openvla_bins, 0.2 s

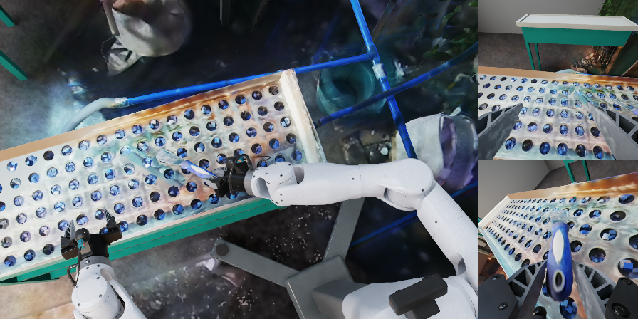R -88 48 1385, -80 -7 60, 53 -57 63, 30. L -371 146 1196, -31 -62 72, 92 -37 8, 83. Camera 1465, 0 -21 -98

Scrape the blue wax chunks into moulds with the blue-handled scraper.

136 119 138 144 132 127 0 128 128 128 128 128 128 255
